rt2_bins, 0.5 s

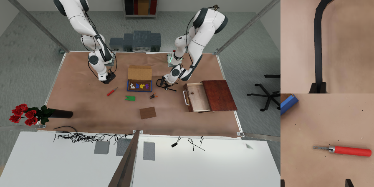R 434 -320 222, 0 0 -100, 76 -65 0, 81. L 447 341 71, 0 0 -100, -96 28 0, 9. Camera 854 35 1063, -31 -2 -95, -2 100 -1

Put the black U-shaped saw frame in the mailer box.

0 128 128 128 128 128 128 24 131 104 158 128 128 141 254
